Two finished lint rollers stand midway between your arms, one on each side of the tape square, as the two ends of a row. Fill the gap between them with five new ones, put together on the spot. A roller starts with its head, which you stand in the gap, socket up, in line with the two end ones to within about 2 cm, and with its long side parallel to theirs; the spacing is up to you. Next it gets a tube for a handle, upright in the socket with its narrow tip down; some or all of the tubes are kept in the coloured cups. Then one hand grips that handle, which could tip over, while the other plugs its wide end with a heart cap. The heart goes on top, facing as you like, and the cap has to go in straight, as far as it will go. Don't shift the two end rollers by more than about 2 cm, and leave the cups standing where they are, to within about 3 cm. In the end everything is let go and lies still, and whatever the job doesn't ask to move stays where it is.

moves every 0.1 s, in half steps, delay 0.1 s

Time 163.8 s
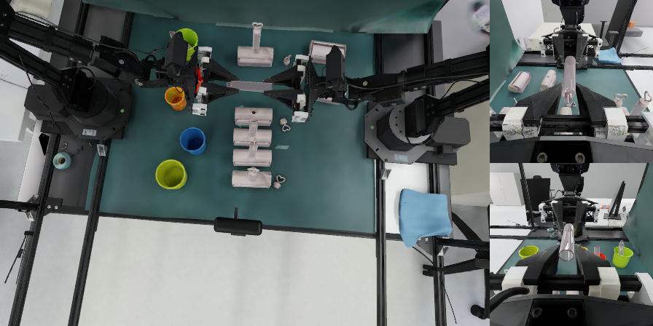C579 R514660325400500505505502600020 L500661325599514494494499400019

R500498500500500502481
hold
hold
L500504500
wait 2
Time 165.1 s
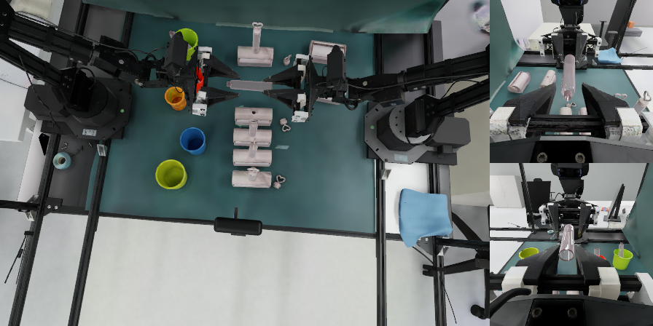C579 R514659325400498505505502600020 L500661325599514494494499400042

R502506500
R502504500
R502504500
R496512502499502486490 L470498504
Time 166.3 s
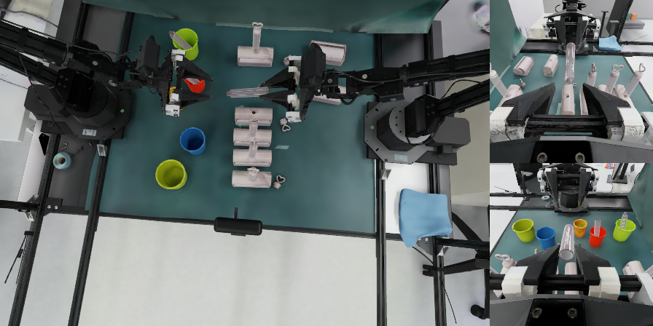C579 R513670326406535507508502600020 L481671327598520494494500400042

R504500502498502474490 L454560507501502508500
R506498500498500474490 L453564510501500510500
R508496497498500476490 L455560509501500510500
R504504496498500470490 L470538506500500506500
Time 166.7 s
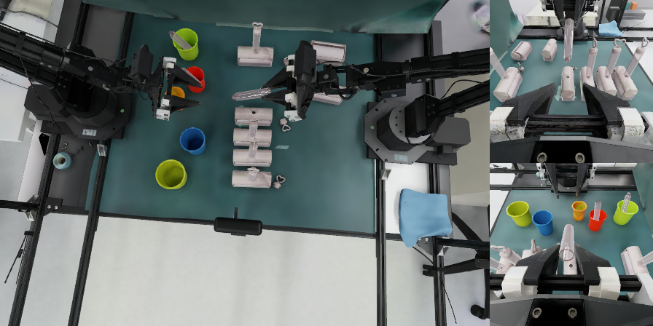C579 R515673327415551507509501600020 L473682328596526493493499400042

R500508496495500464490 L486516503
R496518496497498460490 L496504502
R496522496497498458490
R498520498497500456490
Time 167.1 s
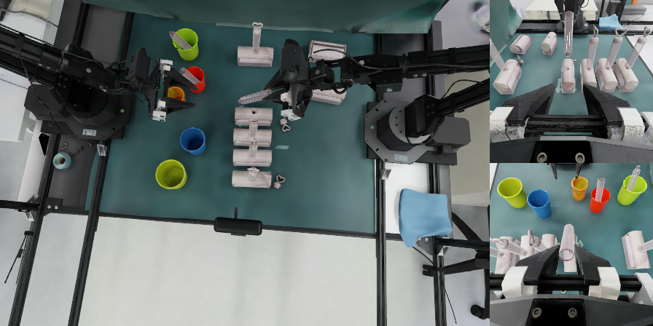C579 R516678327430571506510501599020 L472684328596527493493500400042

R500520498497500456490 L498502502
R504516498497500456490 L498504502
R508512497497500458490
R506512498498500470490
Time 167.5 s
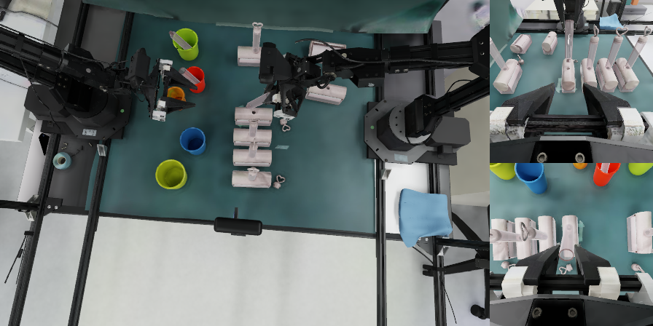C579 R518682327452588504511501599020 L472684329596527493493500400042

R502512496499500484490
R496510496499500492490
R496508496
R496506496498500496490
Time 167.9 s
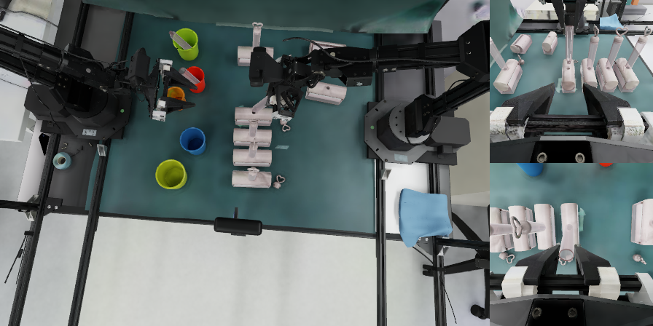C579 R519686327460592504511501599020 L471684329596527493493500400042

R496508496500500496490
R496508498500500496490
R494502498
R494496498
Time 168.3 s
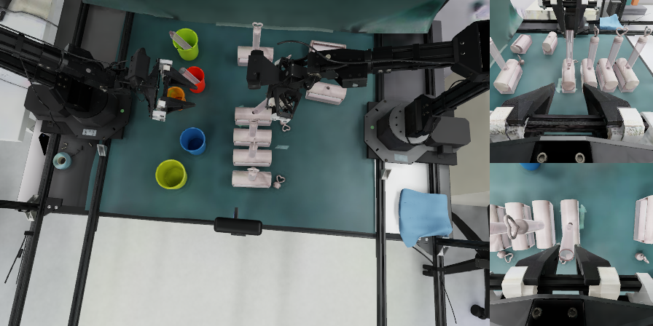C579 R519689327464593503511501599020 L472684329596527493493500400042

R494494498
R494492498
R494492498
R494492498
R496494498
R496494498
R496496498
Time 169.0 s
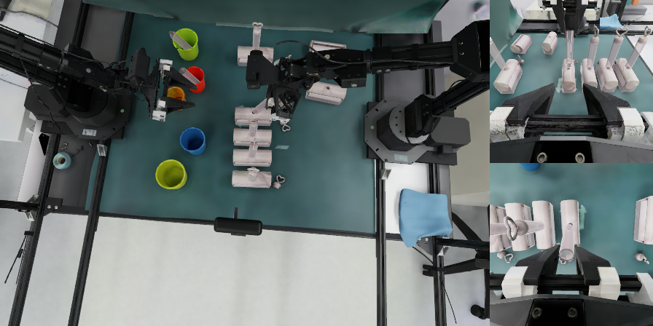C579 R519688327463593503511501599020 L472684329596527493493500400042

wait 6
R500504502
R500506502
R500508504500500502490
R503512508
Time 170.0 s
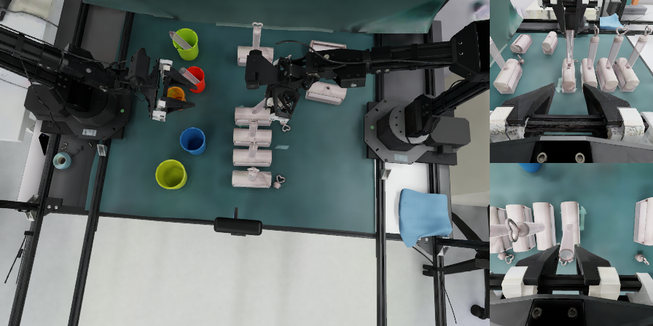C579 R518688327462592503511501599020 L471684329596527493493500400042

R505516508
R507520508
R508520505
R508522505
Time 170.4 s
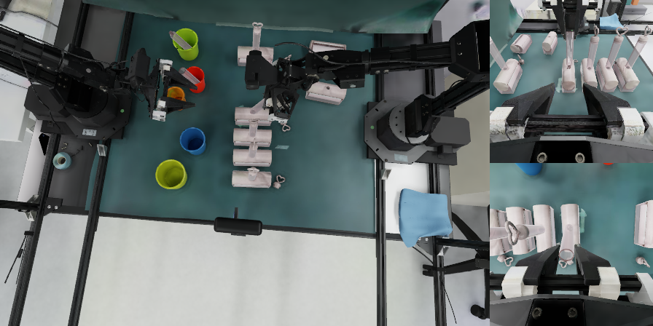C579 R517689327461592503511501599020 L471684329596527493493500400042

R513518507
R514516505
R516514505
R518514505
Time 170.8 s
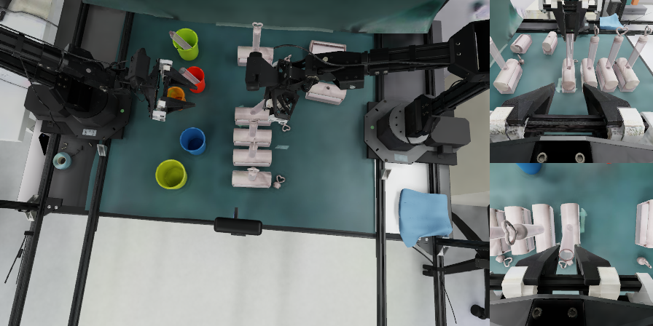C579 R517690327460592503511501599020 L471684329596527493493500400042

R518512505
R516512505
R516514505
R514512505
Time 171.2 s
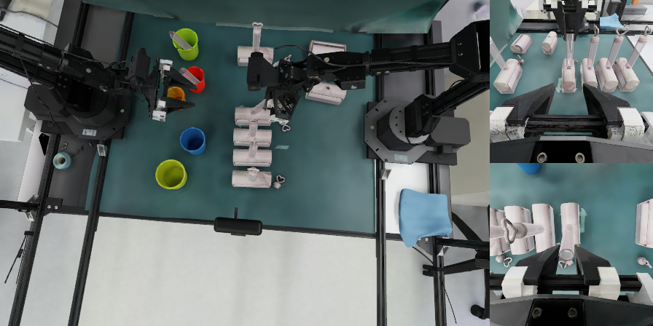C579 R518690327460592504511501599020 L471684329596527493493500400042

R514512505
R512512503
R510510505
R506508504
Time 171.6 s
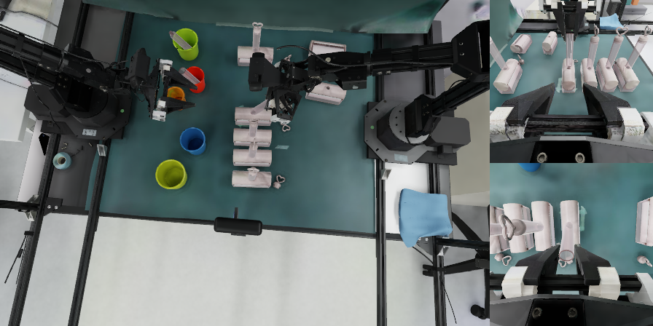C579 R519691327461592503511501599020 L471684329596527493493500400042

R502506504
hold
hold
R490498501499502490490
R482498501498502478490
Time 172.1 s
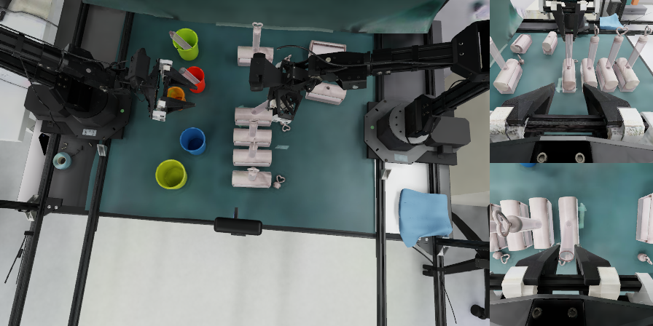C579 R520692328463593503511501599020 L471684329596527493493500400042

R476494502498500472490
R474494502496500470490
R482496499496500480490
R482498501499502484490
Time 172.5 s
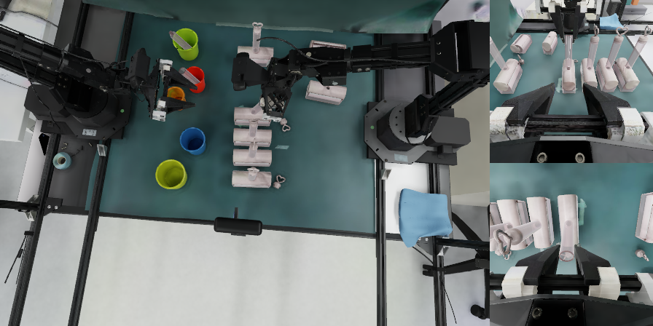C579 R517691328480598502512501599020 L471684329596527493493500400042

R482500501499500482490
R482500499499500482490
R482500499499502482490
R480500500499500482490
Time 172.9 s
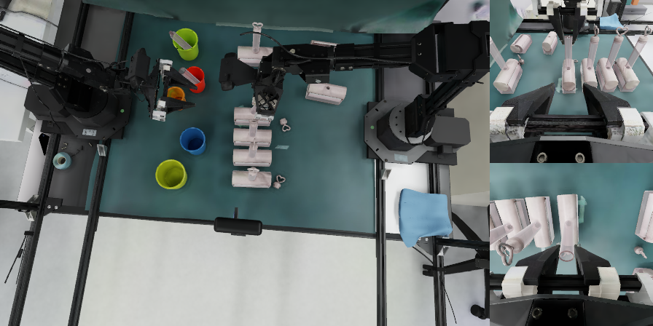C579 R514691328490600501512500599020 L471684329596527493493500400042

R480500500499500482490
R486500499499500488490
R490500499
R494502498
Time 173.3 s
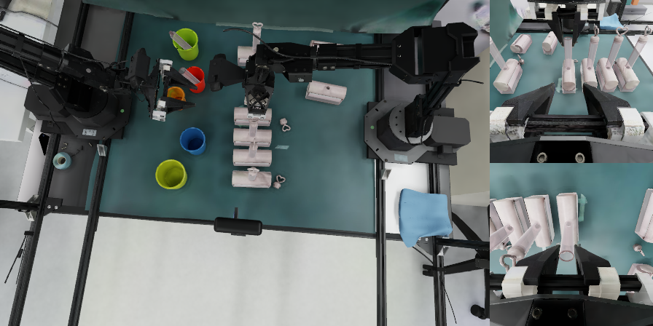C579 R512691329499600500512500599020 L471684329596527493493500400042

R496502498
R496502498
R496502498
R496500498
R496502498
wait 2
R496502498
R496502498
hold
R496500498
R496500498500502502519
R498500498500502502519
R498500498500500502515
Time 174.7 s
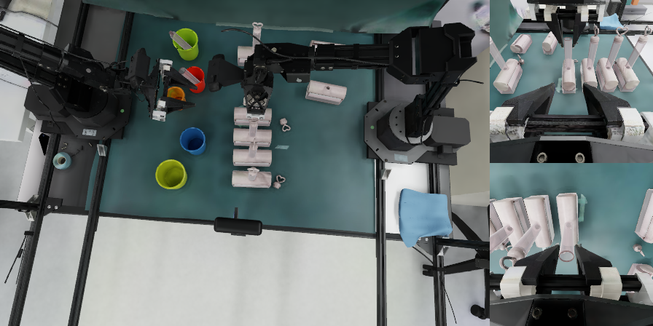C579 R512693329500600500512500599036 L471684329596527493493500400042

R498490498
R498490498
R498490498
R498490500
R500460498 L530506498500500498500
R502432498500496502500 L558514498500500496500
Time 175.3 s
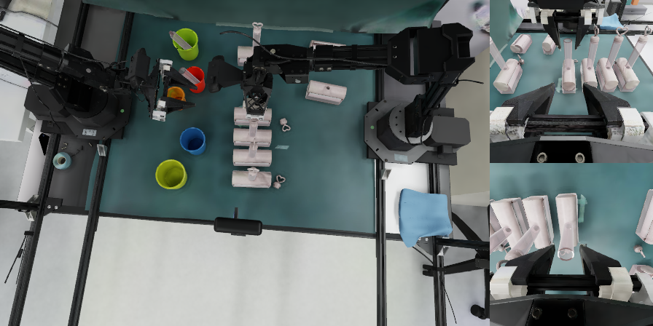C579 R512692329500600500512500599037 L472685329596527493493500400042

R498416498502494504500 L572512497499500492500
R500430498504484504500 L578510498499500490500
R504448494504474504500 L582512500499498490500
R503458492504470504500 L578510498499498492500
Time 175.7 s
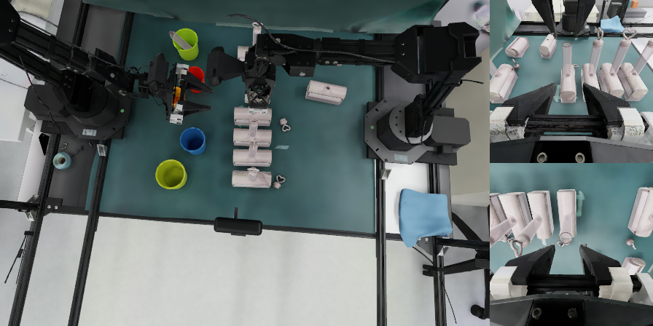C579 R513682329501600502505498600037 L485689328597524493493500400042

R505466488504468504500 L578512498499498492500
R507468487506466504500 L582512496501500492500
R507472485506468502500 L578512496501500492500
R511482485506468502500 L578508496501500492500
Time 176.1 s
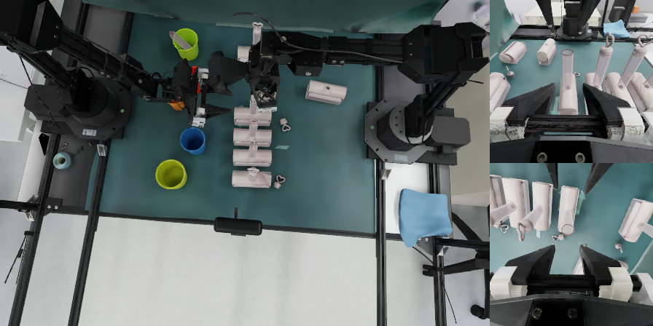C579 R515678328499600505486495599037 L498692327598521494494499400042

R515492487506466500500 L582506496
R517496487504468500500 L578504496
R521500486506462500500 L550498498
R523504486506458500500 L524492500
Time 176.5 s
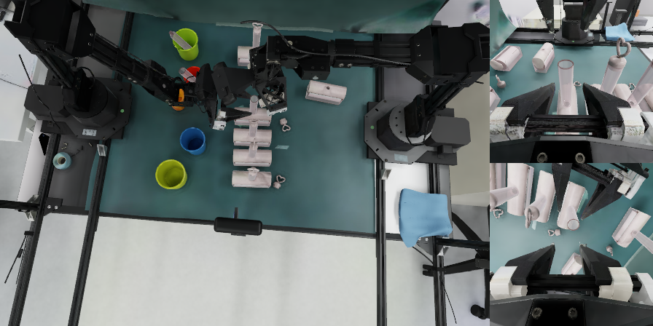C579 R517677327499600508467493594037 L510695326598519494494499400042

R525504484506454500500 L510490501
R527506484508452497500 L504488502
R529506486508452497500 L504488502
R529510484508452495500 L504490502
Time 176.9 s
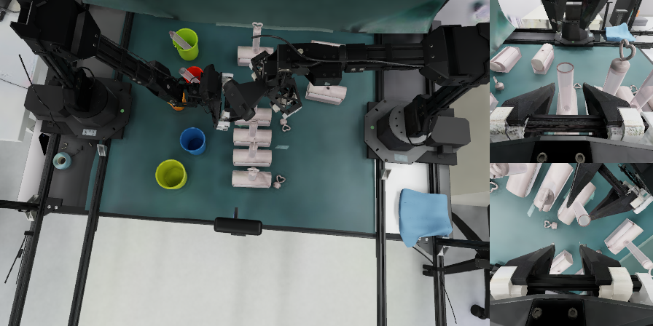C579 R522679325498599511441490580037 L511695326598519494494499400042

R529508486508452495500 L502490502
R529510486508454495500 L500490500
R529512488508454495500 L500492500
R529512488508452495500 L500494498
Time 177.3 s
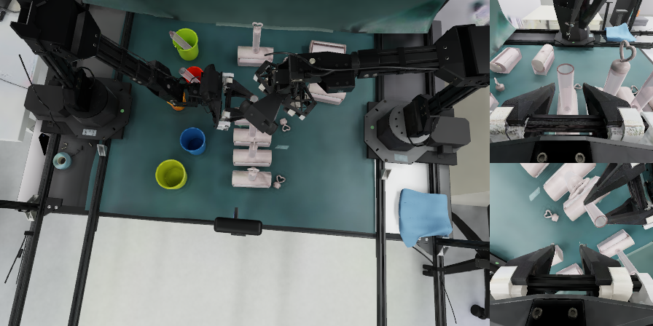C579 R527680324497599515421488560037 L511695327598519494494500400042

R529512490508452493500 L500494498
R531516490508454493500 L500494498
R531516490508454493500
R529516490508454493500
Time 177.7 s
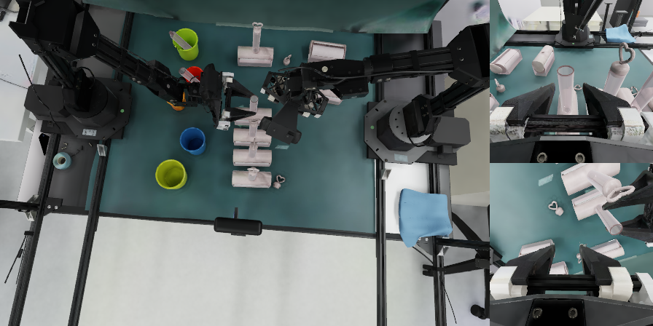C579 R532682323495598519407489535037 L511694327598518494494500400042

R529516490507452491500
R531518490507452491500
R523532490509454491500
R517546493509454491500
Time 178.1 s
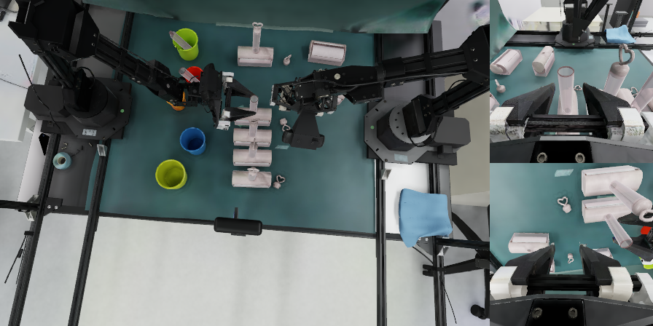C579 R537684322493597522401491507037 L511694327598518494494500400042

R506566494507460491500
R498580494505466492500
R493586492505470492500
R496572494505478492500
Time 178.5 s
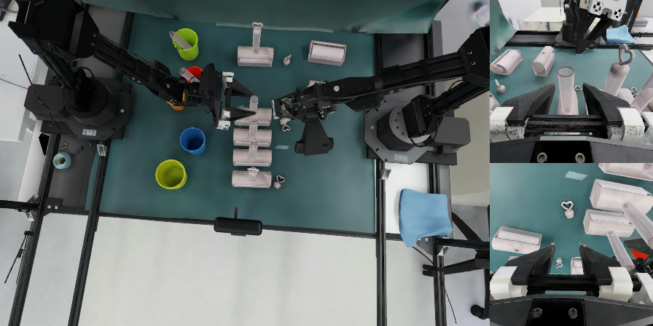C579 R537695321490597523401494485037 L511694327598518494494500400042

R499562492503480492500
R504560494503482490500
R504554494503482492500
R505548492503484492500
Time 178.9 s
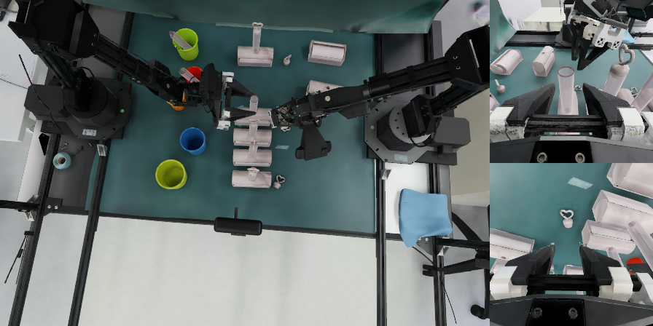C579 R536703321490597524403495476037 L511694327598518494494500400042

R506542494501486492500
R506538494501488492500
R506534496501490492500
R506532494502492494500
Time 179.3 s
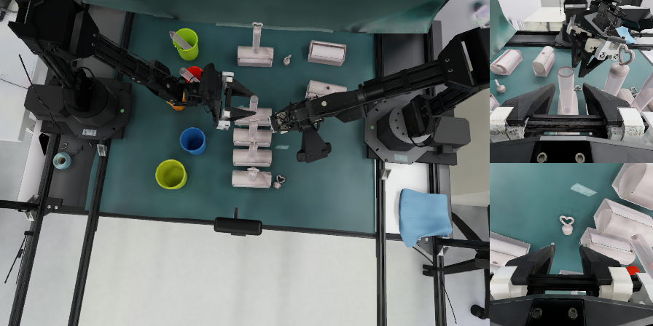C579 R536707320489597524405496470037 L511694327598518494494500400042

R508532495502492494500
R508532495501490492500
R508526495501492492500
R508522495502496494500
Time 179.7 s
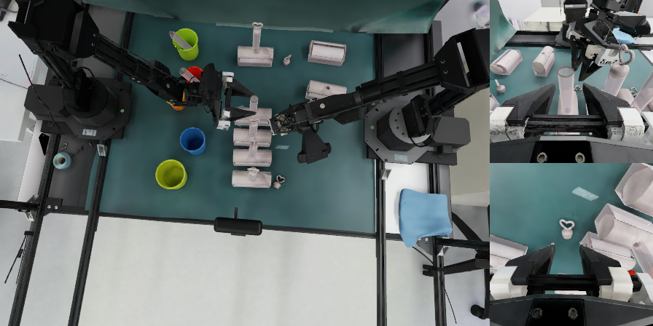C579 R536710320489597523406497467037 L511694327598518494494500400042

R508518497502496494500
R508516495502496494500
R508516495502498494500
R508514495502498494500
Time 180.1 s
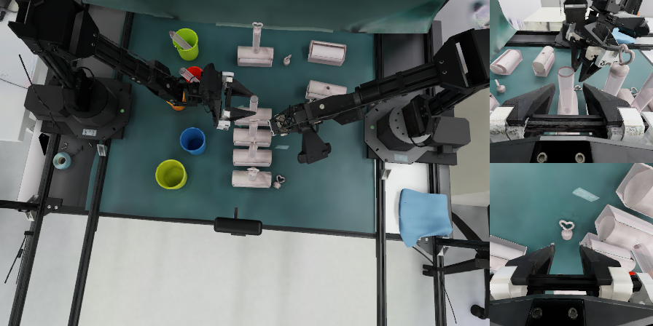C579 R536711320489597524406498466037 L511694327598518494494500400042

R506512498502498494500
R504506500
hold
hold
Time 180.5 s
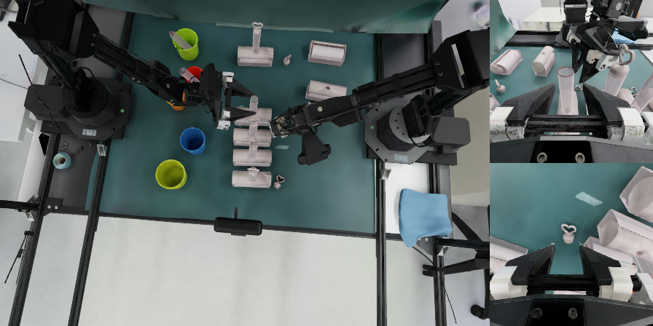C579 R537712320491597524406500466037 L511694327598518494494500400042

hold
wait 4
R500518506500504500506 L502502504500500500460
R501534510500506502506 L505502508500500500460
R503534514500506502500 L504502506498498500473
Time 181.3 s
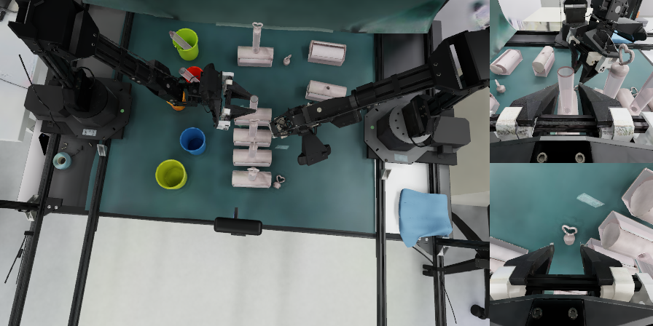C579 R537715320492597524406500466042 L511694327598518494494500400019

R501530514500506500500 L504502506498498500483
R499526514 L504500506498498500483
R499524514 L504502502500500500483
R499520512 L504500504
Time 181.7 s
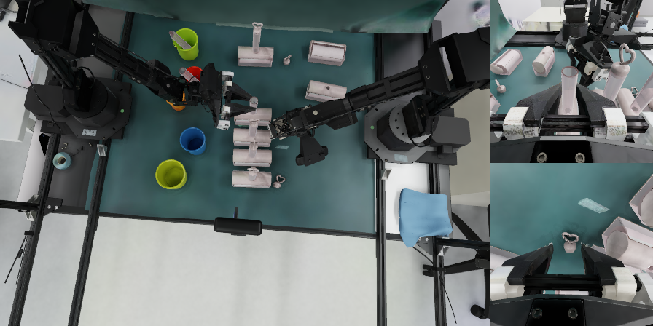C579 R537720321492597525406501466042 L511694327598518494494500400018

R499518510 L504502506
R499512508 L504500502
R495508508
R490508507 L500504502
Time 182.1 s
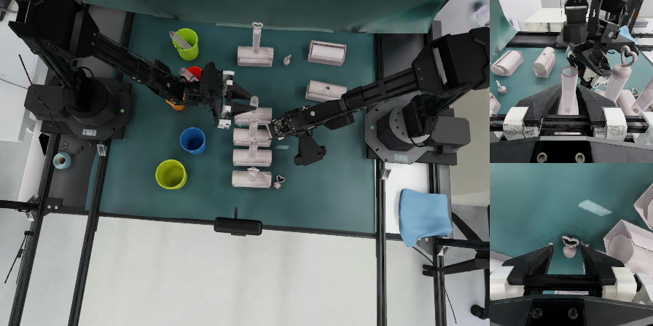C579 R537722322492597525406501466042 L512693327598518494494500400018

R488508505 L500504502
R488502505498506504500
R488498505498506504500
R490496505500504504500
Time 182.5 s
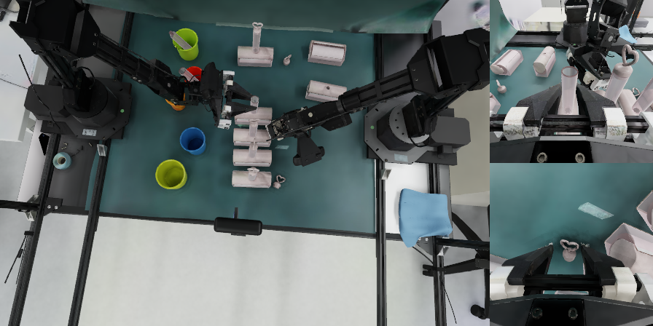C579 R537724322493597524406501467042 L512694327598518494494500400018

R490496505
R490494505
R492496505
R494496502
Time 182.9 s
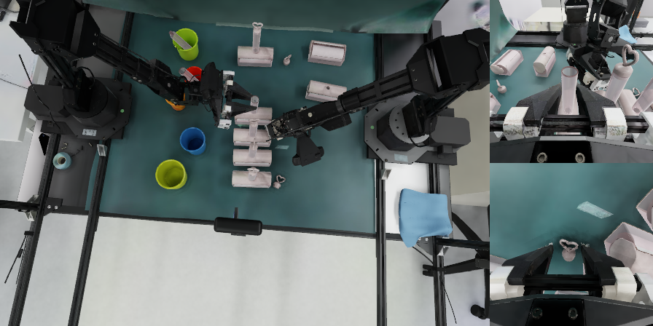C579 R536724322493597525405501468042 L512694327598518494494500400018

R496498502
R496496502
R496498502
hold
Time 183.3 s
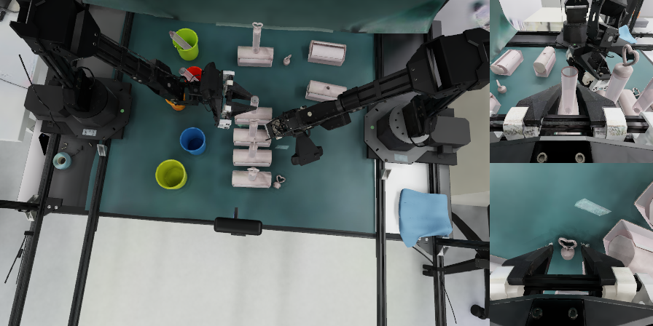C579 R536724322492597525405500468042 L512694328598518494494500400018

hold
hold
hold
R502500498500500500460
R500498500500500500460
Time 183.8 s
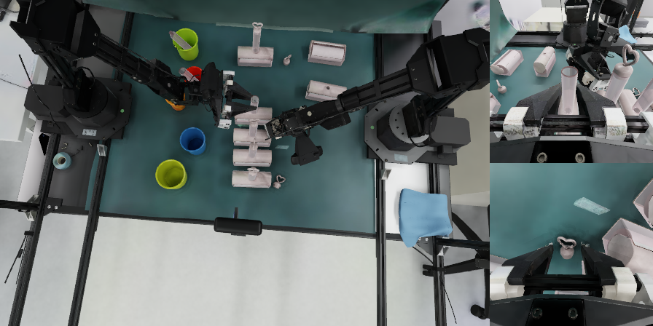C579 R536724322492597525405500468029 L512694328598518494494500400018

R500500500500500500471
R502500500498500500480
R502500500500500500480
R500500500500500500480
R500460500498502502490
R500420500498506504490
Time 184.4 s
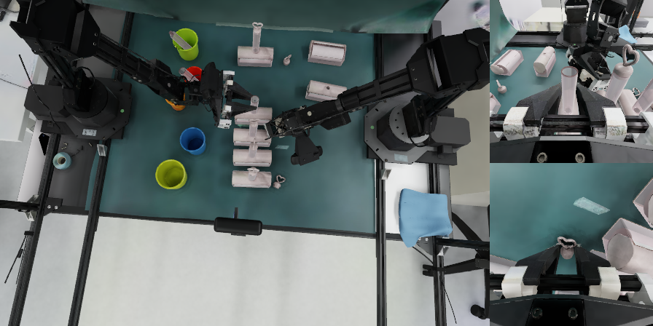C579 R536723322492597525405500469020 L512694328598518494494500400018

R496416498495518510490
R494436498491526517490
R494458496488534521490
R492464499488538523490
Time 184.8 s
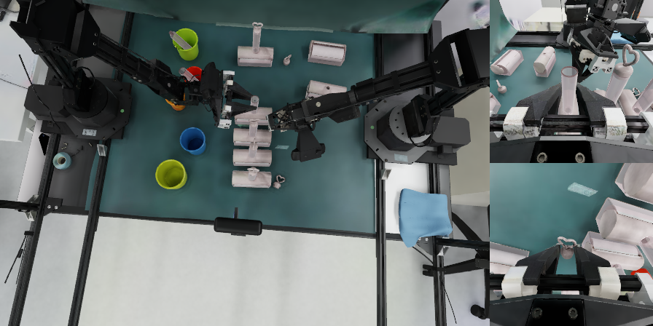C579 R535711322487597522402491483020 L512694328598518494494500400018

R494468498486538523490
R498470498486536521490
R500470498486536521490
R500472498484538521490
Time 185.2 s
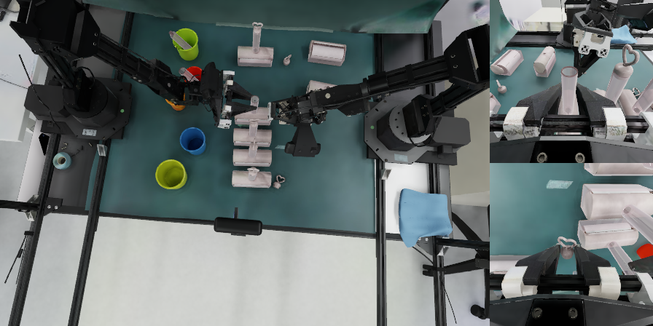C579 R533705322479596518403477507020 L512694328598518494494500400018

R500472498483538519490
R500474498483538519490
R500472498481538519490
R500472498482536521490
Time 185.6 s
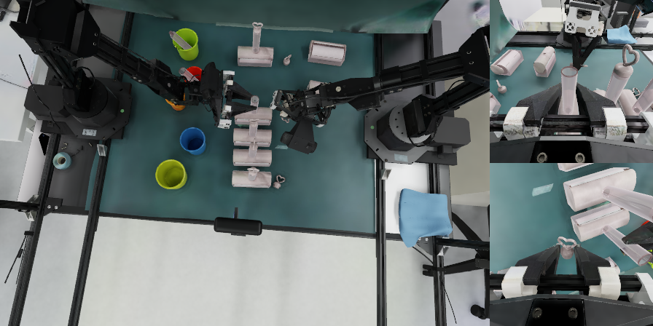C579 R533699322470594515411467532020 L512694328598518494494500400018

R500472500479536520490
R500474500479536520490
R498476498479538520490
R492476499479536520490
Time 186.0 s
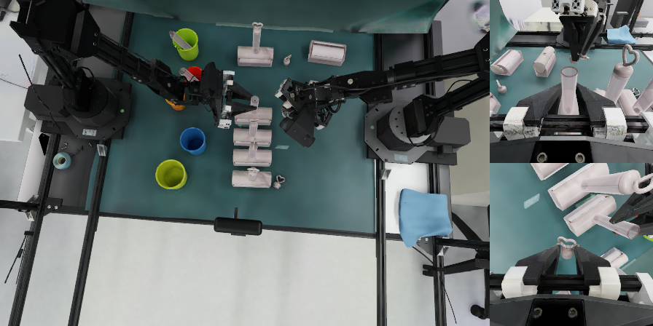C579 R532694322461592511426462555020 L512694328598518494494500400018

R484478499477536520490
R478480502477536518490
R474482504477536518490
R472478502477536520490
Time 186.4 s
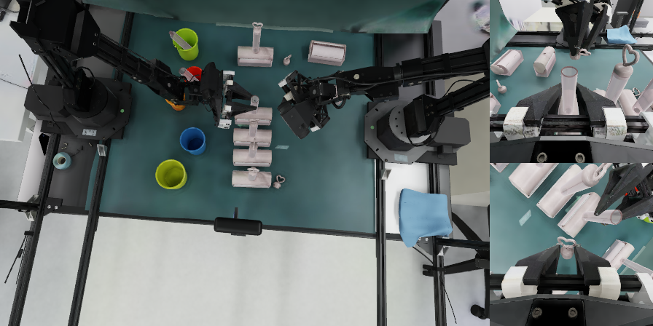C579 R530691323454589509444464575020 L512694328598518494494500400018

R468472504476534522490
R466470505476534522490
R466466507474536522490
R466466505474534524490
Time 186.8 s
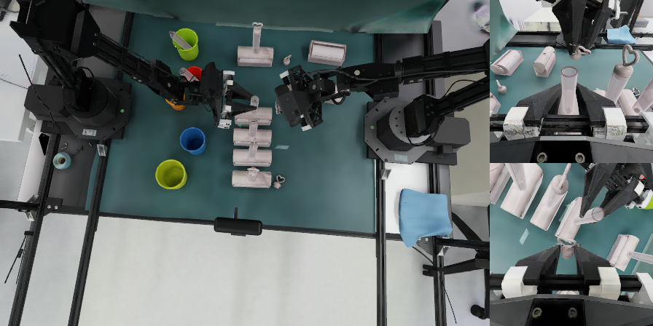C579 R526688324447584507466471589020 L512694328598518494494500400018

R466464507474534524490
R465462509474534524490
R467462509474532522490
R467460511474532522490
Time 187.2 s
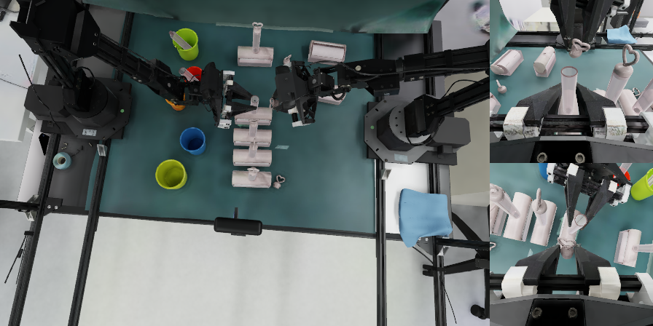C579 R522683325439579506488483598020 L512694328598518494494500400018

R467462511474532522490
R463462509474530522490
R457472509483520517490
R454486507491510511490
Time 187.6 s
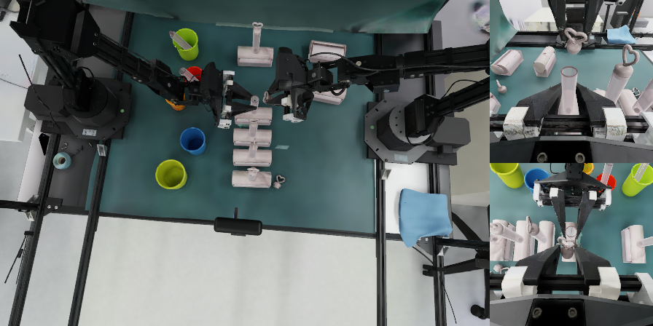C579 R517678327432573507507497600020 L512694328598518494494500400018

R456496505494504506490
R462500503
R468498504
R470496502
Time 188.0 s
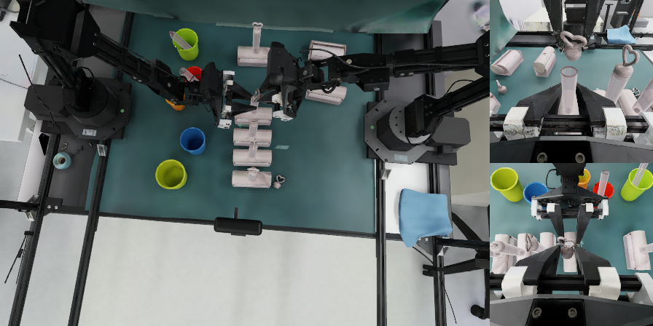C579 R512679327431572506509500600020 L512694328598518494494500400018

R474496502500502504490
R474496502
R474496502
R478496502
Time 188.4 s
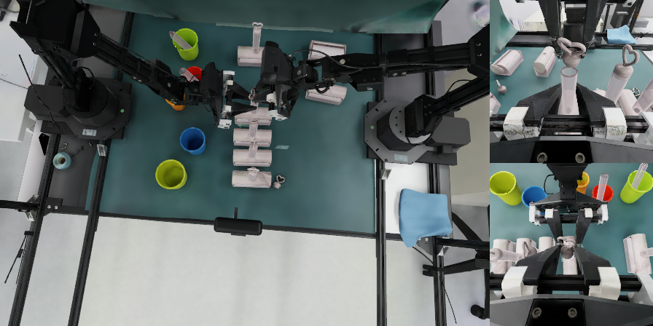C579 R509679328431572507510500600020 L512694328598518494494500400018

R484494501
R488494501
R488494499
R490494499
R490494501
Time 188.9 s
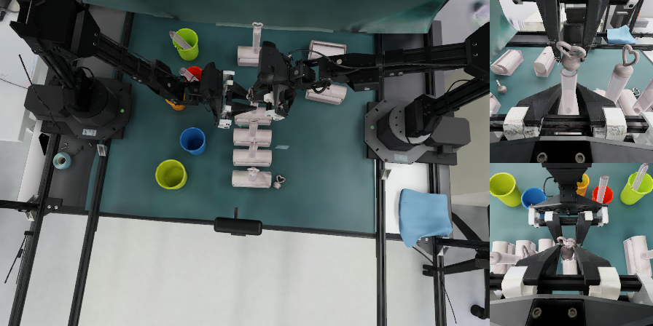C579 R508679328430571507510500599020 L512694328598518494494500400018

R492496499
R494496500
hold
hold
